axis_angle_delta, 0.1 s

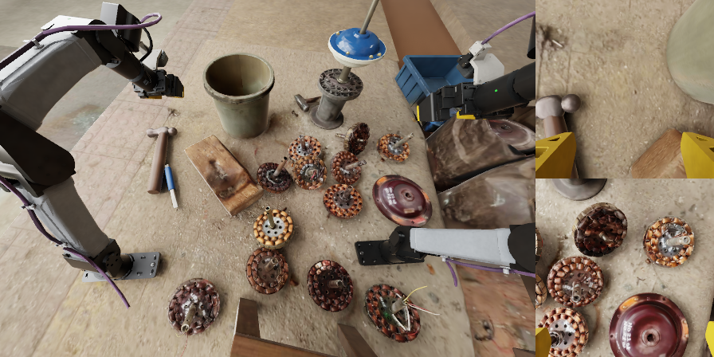R 277 -445 315, 46 -1 -89, 1 -100 1, 93. L 489 275 213, 45 -17 -88, -12 -98 13, 64. Camera -33 -5 617, 45 -5 -89, -5 -100 3

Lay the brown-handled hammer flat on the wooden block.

right position: 0.0 0.0 0.0
left position: -2.1 2.9 -1.6; rotation: 0.37 0.54 0.76 4.6; gripper: 6.5
